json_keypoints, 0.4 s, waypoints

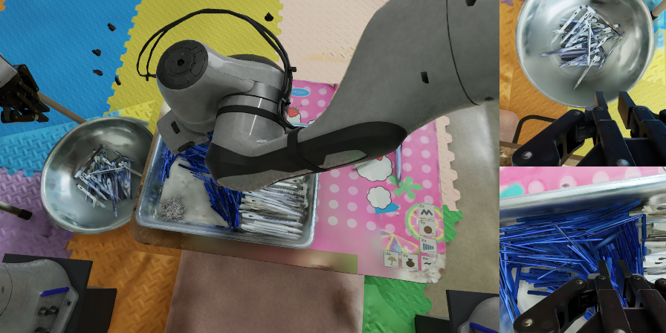R 345 103 337, 14 -2 -99, -22 -98 -1, 16. L 372 507 400, 1 1 -100, 98 18 1, 21. Camera 51 -8 984, 36 7 -93, 8 -100 -5
{"right": {"points": [328.7, 105.1, 455.6, 349.3, 120.0, 336.9, 341.6, 85.2, 336.6]}, "left": {"points": [370.7, 506.6, 520.4, 391.6, 511.1, 400.5, 351.5, 503.8, 400.2]}}

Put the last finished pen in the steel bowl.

{"right": {"points": [341.0, -24.4, 498.4, 360.0, -13.7, 379.0, 344.0, -46.3, 379.1]}, "left": {"points": [366.6, 350.3, 514.9, 380.8, 352.8, 394.0, 344.3, 335.2, 396.2]}}
